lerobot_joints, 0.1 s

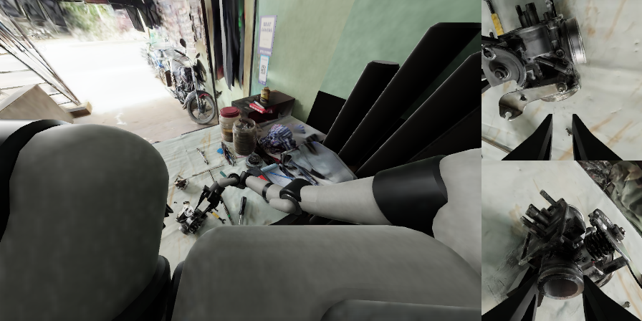R joints -17 -18 -32 -36 -38 -68 -77, 314 226 56, -65 61 -45, 34 76 55, 35. L joints -40 102 -73 -117 -47 -32 -16, 277 325 117, 12 -30 -94, -59 74 -32, 16. Torso joints 709. Base. Camera 63 58 617, 70 -1 -72, 0 -100 1
{"right_j1.pos": -17.3, "right_j2.pos": -18.1, "right_j3.pos": -32.3, "right_j4.pos": -36.3, "right_j5.pos": -38.2, "right_j6.pos": -68.5, "right_j7.pos": -77.2, "right_grip.pos": 39, "left_j1.pos": -40.1, "left_j2.pos": 102.3, "left_j3.pos": -72.7, "left_j4.pos": -117.5, "left_j5.pos": -47.3, "left_j6.pos": -31.8, "left_j7.pos": -15.6, "left_grip.pos": 18, "t1.pos": 709.2, "forward.pos": 0.0, "left.pos": 0.0, "turn_left.pos": 0.0}

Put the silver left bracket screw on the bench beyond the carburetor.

{"right_j1.pos": -17.3, "right_j2.pos": -18.1, "right_j3.pos": -32.3, "right_j4.pos": -36.3, "right_j5.pos": -38.2, "right_j6.pos": -68.5, "right_j7.pos": -77.2, "right_grip.pos": 30, "left_j1.pos": -40.2, "left_j2.pos": 102.8, "left_j3.pos": -73.9, "left_j4.pos": -118.7, "left_j5.pos": -50.2, "left_j6.pos": -30.1, "left_j7.pos": -14.4, "left_grip.pos": 18, "t1.pos": 709.2, "forward.pos": 0.0, "left.pos": 0.0, "turn_left.pos": 0.0}
